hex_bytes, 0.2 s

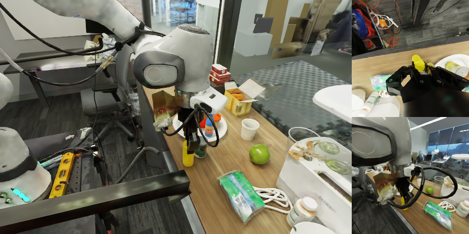R 42 429 431, 0 100 0, -15 0 99, 28. Camera 505, 0 59 81, 100 0 0

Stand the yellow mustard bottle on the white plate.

8028047EF7F3805805FFE
